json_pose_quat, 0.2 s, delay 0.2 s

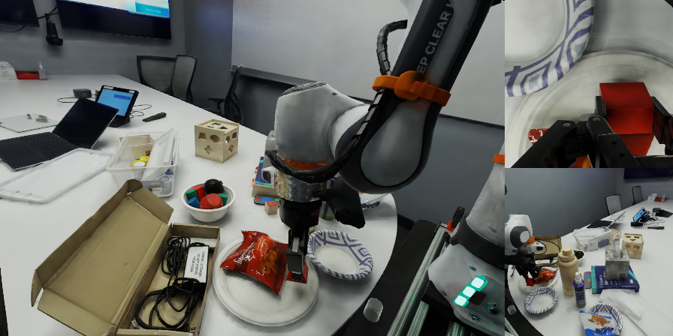R 249 213 58, -15 -3 -99, -48 88 5, 40. Camera 81 547 444, 62 -65 -44, -69 -72 8
{"arm": {"position": [0.249, 0.213, 0.058], "rotation": [0.077, 0.247, -0.966, -0.005], "gripper": 0.040}}

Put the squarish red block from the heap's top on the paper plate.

{"arm": {"position": [0.251, 0.216, 0.036], "rotation": [0.072, 0.246, -0.967, -0.008], "gripper": 0.000}}
